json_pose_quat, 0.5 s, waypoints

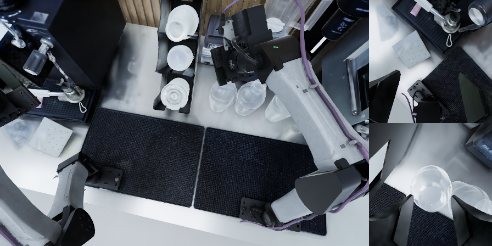R 373 -75 209, 47 29 -84, 53 -85 1, 55. L 118 430 298, 51 52 -69, 72 -70 0, 87. Camera 17 -15 740, 31 7 -95, 21 -98 0
{"right": {"position": [0.373, -0.075, 0.209], "rotation": [0.076, -0.921, -0.264, -0.277], "gripper": 0.055}, "left": {"position": [0.118, 0.430, 0.298], "rotation": [0.153, -0.847, -0.357, -0.363], "gripper": 0.087}}

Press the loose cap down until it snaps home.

{"right": {"position": [0.357, -0.085, 0.217], "rotation": [0.053, -0.946, -0.250, -0.200]}, "left": {"position": [0.118, 0.430, 0.299], "rotation": [0.154, -0.846, -0.356, -0.365]}}
